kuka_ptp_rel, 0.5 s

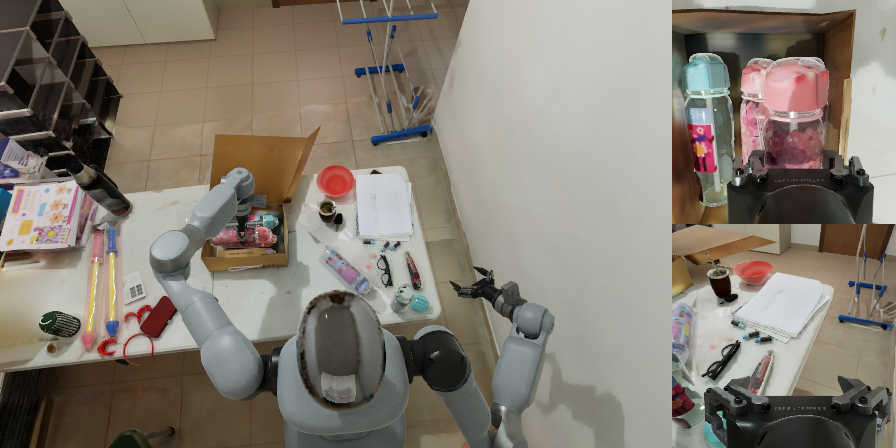R joints -109 63 84 114 14 -27 -66, 297 -448 194, 72 33 -61, 42 -91 -1, 102. L joints -18 -52 78 -61 -4 24 84, 539 332 126, -17 17 -97, -98 2 18, 64. Camera -85 7 1404, 45 -3 -89, -8 -100 -1

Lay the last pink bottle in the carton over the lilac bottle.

L: PTP_REL {A1 0.20, A2 -1.82, A3 6.07, A4 1.07, A5 -5.42, A6 0.33, A7 -5.97}
L: GRIP(23.0)
